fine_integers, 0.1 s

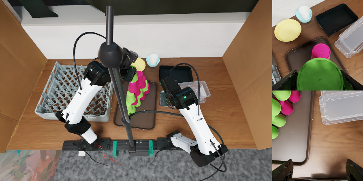R 182 -198 299, 44 -2 -90, -7 -100 -1, 60. L 287 -3 425, 59 -43 -68, -58 -82 1, 47. Camera -180 -34 1010, 51 1 -86, 0 -100 -2
18230,-19765,29943,30500,-1055,7075,5964,28661,-269,42492,25502,-8036,11021,4675

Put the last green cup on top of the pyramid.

18240,-19752,29918,30503,-1050,7069,6034,28508,-19,42888,25565,-7719,11315,3550
